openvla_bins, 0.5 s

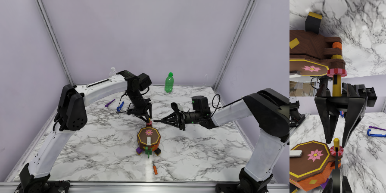R 106 124 706, -97 16 20, 5 -63 78, 9. L 19 113 703, 45 81 38, 43 -57 70, 31. Camera 659, 1 -77 -64

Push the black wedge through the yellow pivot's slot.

128 128 128 128 128 128 0 128 128 128 128 128 128 84
